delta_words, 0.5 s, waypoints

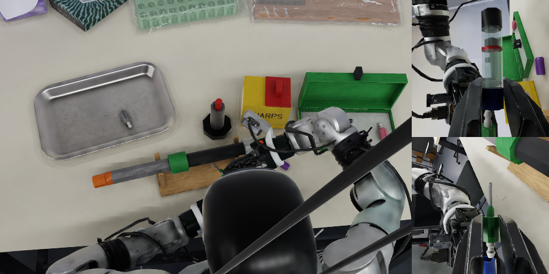R 43 795 366, -88 42 -23, 25 82 52, 13. L 76 812 317, 90 -7 42, -1 98 19, 18. Camera 908, 0 87 48, 100 0 0

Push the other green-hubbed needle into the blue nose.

R left 6 down 1 near 12 tipnear 2 ccw 2 tipleft 3 close 13 L right 4 up 4 near 6 tipaway 2 cw 2 tipright 1 close 18
